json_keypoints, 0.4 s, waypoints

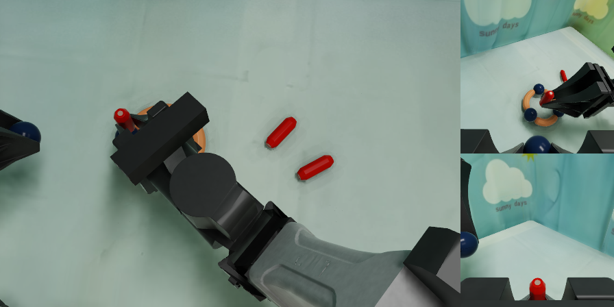R 268 125 86, 65 74 -16, 75 -66 -2, 14. L 227 226 141, 49 -73 -49, -68 -67 32, 31. Camera 85 -15 649, 28 3 -96, 9 -100 0
{"right": {"points": [189.7, 36.2, 105.3, 254.7, 136.8, 86.6, 280.4, 114.2, 85.8]}, "left": {"points": [168.2, 312.8, 199.7, 209.4, 208.8, 149.3, 243.7, 242.6, 133.2]}}

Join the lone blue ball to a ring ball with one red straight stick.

{"right": {"points": [196.2, 45.6, 84.6, 265.0, 143.4, 69.8, 280.4, 130.5, 69.7]}, "left": {"points": [168.4, 311.3, 200.0, 220.1, 215.6, 148.4, 233.9, 228.6, 142.0]}}
